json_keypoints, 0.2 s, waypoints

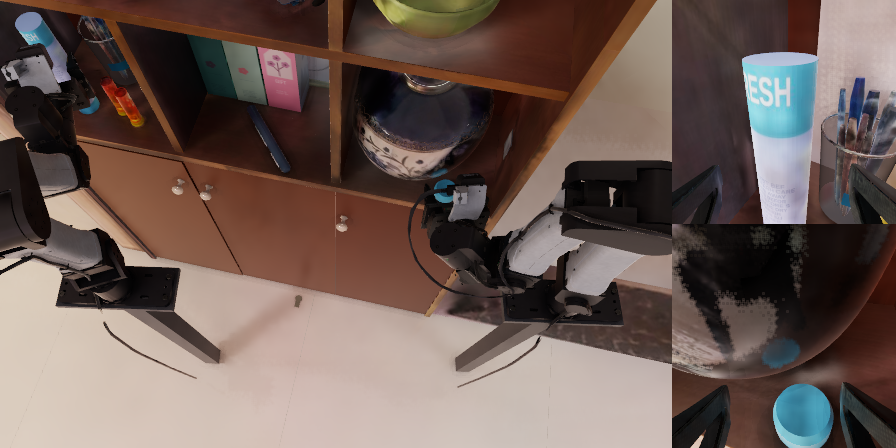R 194 -193 52, 95 17 -26, 16 -99 -4, 67. L 353 527 178, 94 34 -5, 34 -94 0, 76. Camera -253 0 918, 39 1 -92, 3 -100 0
{"right": {"points": [79.9, -213.0, 83.8, 186.8, -149.8, 54.2, 201.0, -235.6, 50.4]}, "left": {"points": [239.9, 486.1, 183.6, 369.0, 482.3, 177.8, 336.1, 572.3, 177.7]}}

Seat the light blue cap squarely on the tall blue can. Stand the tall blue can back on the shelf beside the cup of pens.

{"right": {"points": [90.3, -216.2, 71.0, 197.1, -154.8, 37.0, 210.6, -241.6, 36.3]}, "left": {"points": [263.1, 495.5, 187.8, 392.2, 491.8, 184.2, 359.3, 581.6, 184.0]}}
